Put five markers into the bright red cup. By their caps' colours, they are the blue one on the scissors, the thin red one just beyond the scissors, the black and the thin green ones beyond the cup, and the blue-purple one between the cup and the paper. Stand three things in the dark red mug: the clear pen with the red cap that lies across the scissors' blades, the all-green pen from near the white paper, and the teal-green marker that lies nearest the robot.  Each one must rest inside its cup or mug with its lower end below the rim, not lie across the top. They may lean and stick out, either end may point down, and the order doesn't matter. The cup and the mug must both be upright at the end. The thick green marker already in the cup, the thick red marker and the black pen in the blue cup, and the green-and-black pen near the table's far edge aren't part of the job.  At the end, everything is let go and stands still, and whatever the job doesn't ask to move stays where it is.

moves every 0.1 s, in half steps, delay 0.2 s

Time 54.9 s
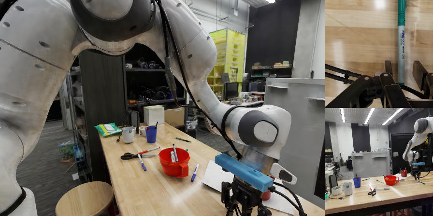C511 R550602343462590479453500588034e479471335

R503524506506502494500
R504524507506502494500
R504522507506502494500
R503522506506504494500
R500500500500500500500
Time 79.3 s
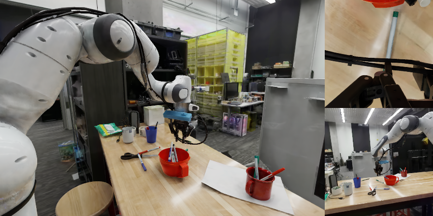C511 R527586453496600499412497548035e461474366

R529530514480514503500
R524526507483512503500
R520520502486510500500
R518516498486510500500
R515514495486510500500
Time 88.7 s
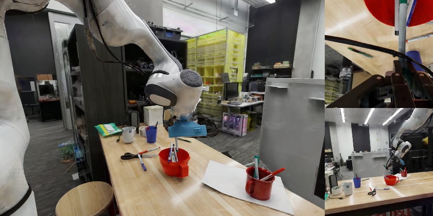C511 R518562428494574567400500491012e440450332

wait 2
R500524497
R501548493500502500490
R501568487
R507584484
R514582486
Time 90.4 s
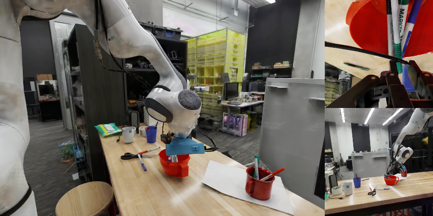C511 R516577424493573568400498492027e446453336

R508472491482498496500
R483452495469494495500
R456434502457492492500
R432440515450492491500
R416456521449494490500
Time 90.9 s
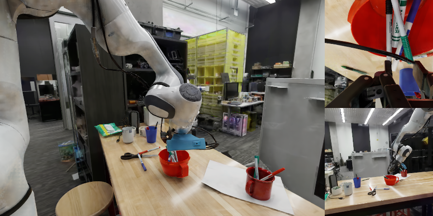C511 R515574423491579561401498488035e444452334

R438476515463498489500
R444498512464498488500
R448512514462498488500
R442524520454496487500
R433528530452494487500
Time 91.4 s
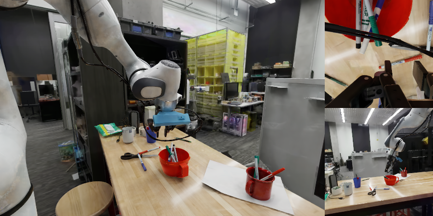C511 R500567427491592538402499481035e434449331

R431536537450492488500
R439542541450492488500
R447552543450494488500
R454562545452494487500
R460572547452494487500
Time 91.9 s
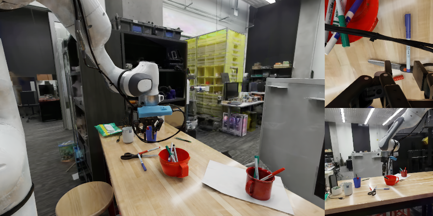C511 R485571430498600508404500473035e433450335

R464578546453494485500
R482564541466496489500
R491564538470498488500
R501560531474498489500
R503556528476498488500
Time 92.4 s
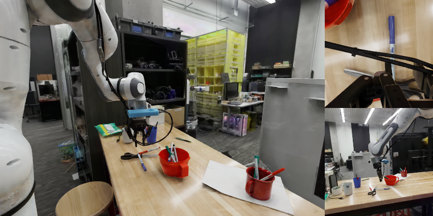C511 R475581433505598483406499467035e440454347

R502552527479500488500
R506544525483500489500
R510538521486502489500
R515532520488502489500
R517528517490502490500
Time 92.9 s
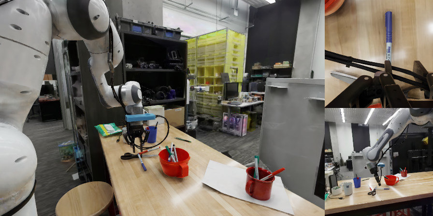C511 R472591435510595469407498464035e445461358

R517528517491502489500
R516528515491502489500
R516528515491500489500
R516524515493502490500
R516518515494502492500
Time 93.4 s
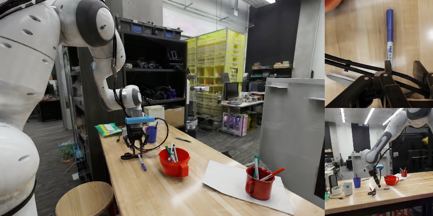C511 R472594436512593465407497463035e447464362

R516512515496502490500
R517510514497502492500
R516508512497502492500
R516508512497504492500
R513510512498502493500
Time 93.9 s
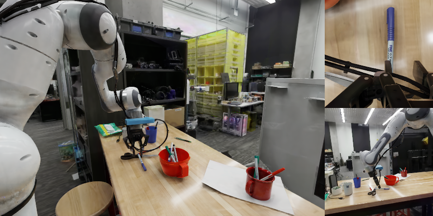C511 R472596436513592463407498462035e447465364

R507508510
R503506506
hold
hold
R500496497
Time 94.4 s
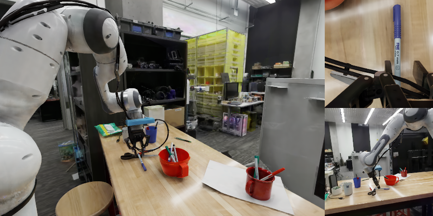C511 R473597438515591462407500463035e448467366

R500496497
R500496497
R500496497
R500496497
R500496497
R500498497
R500498497
R500498497
R500498497
R500498497
R499498496
R499498496
R499500496
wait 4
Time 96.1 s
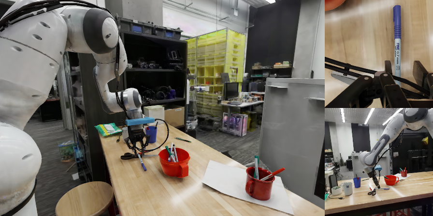C511 R474597438515591462407501463035e448467365

hold
R501506499
R503510497
R504514496
R506518497500498503500
R506522500
R506524503
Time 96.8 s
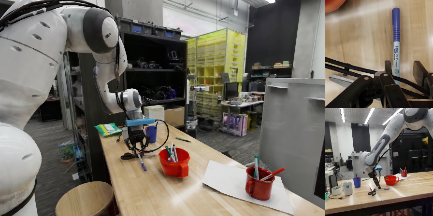C511 R474598437515591461407500463035e448467365

R503528506
R503532508
R503534511
R503534514
R503534514
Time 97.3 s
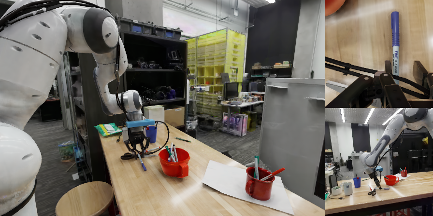C511 R474599435515591460407500464035e448467365

R503534517
R503534517
R503534517
R503534517
R503534517
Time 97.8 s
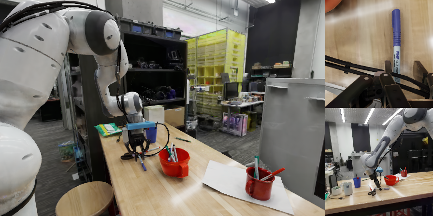C511 R474602434515591460407499463035e449468366

R502534516
R502532516
R500532517
R502534518
R502536518
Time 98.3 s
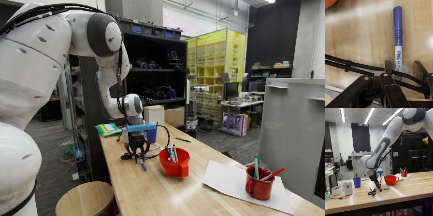C511 R474604434515591460407499463035e449469367

R500540517
R500500500500500500500
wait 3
R500500500500500500466
R500500500500500500466
R500500500500500500470
R500500500500500500480
R499502499500500500490
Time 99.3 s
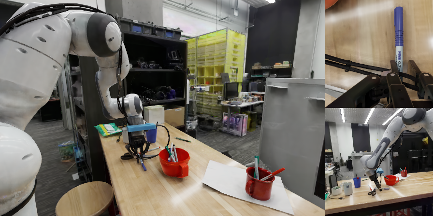C511 R474604434515591461407499462016e449469367

R500500500500500500492
R499500501500500500492
R500500500500500500492
R501478501507504501492
R503456500516508501492
R514424500527514504492
R521398498538520506492
R531390494545522508492
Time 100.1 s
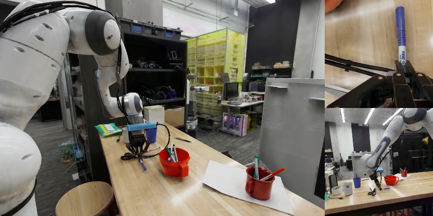C511 R475601434515592463407500464009e448467365

R538390489548522508492
R541400486548522508492
R541410486548520508492
R544418489548520508492
R549424492548520508492
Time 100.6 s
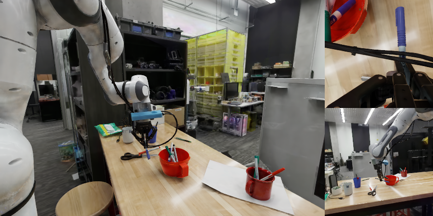C511 R483583434508599486402505479009e442456348

R558426492547520506492
R565428493547520506492
R575432491547522503492
R582436490547522503492
R580454488541518501492
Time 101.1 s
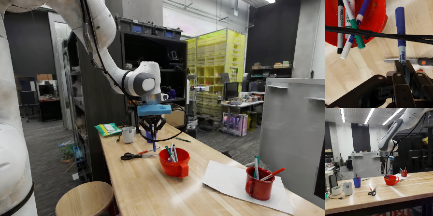C511 R493569433502599514400503495009e435450336

R573472487534514499492
R562486490527510498492
R551494493521508498492
R541496498518506498492
R533504501516504498492
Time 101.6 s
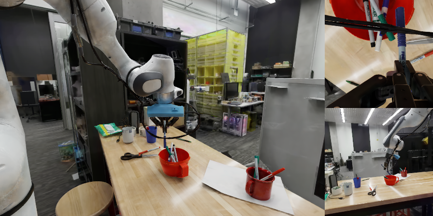C511 R507562430503594535400500508009e433449331

R526510502513504498492
R523514502511504497492
R521518504508502497492
R521520504508502497492
R523522505508502497492
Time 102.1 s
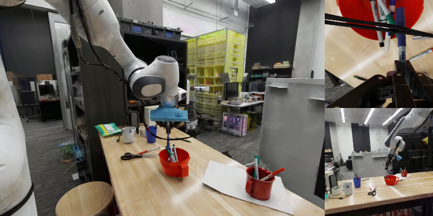C511 R510562428504591542401499512009e433449330

R521518507506502497492
R520514508
R517510511
R514508511
R514506511
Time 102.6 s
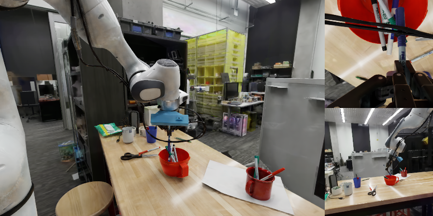C511 R511564427504590544401499513009e434449331

R512506511
R509504511
R506502511
R504498510
R502498507
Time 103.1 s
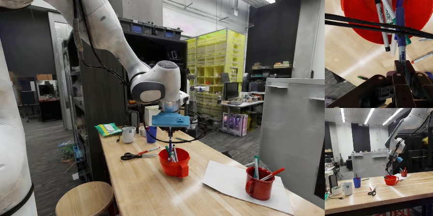C511 R512565427506589545401500513009e435449332

R499498504
hold
hold
hold
hold
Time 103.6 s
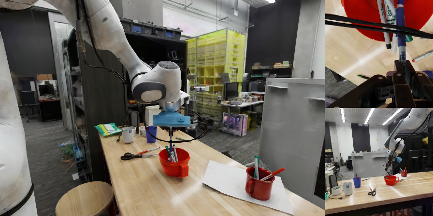C511 R513565429506589545401500513009e436450333

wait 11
R497522492
R497546483503500500492
R498566479
R500580477
R501574484
R501562493
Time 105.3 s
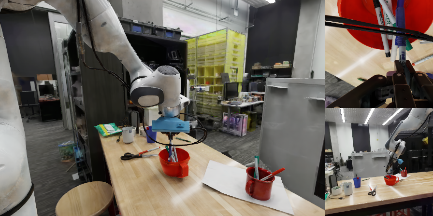C511 R512570426506588547401499514009e437450334

R501544499
R503530503
R504518504
R504512504
R504508507500498497526
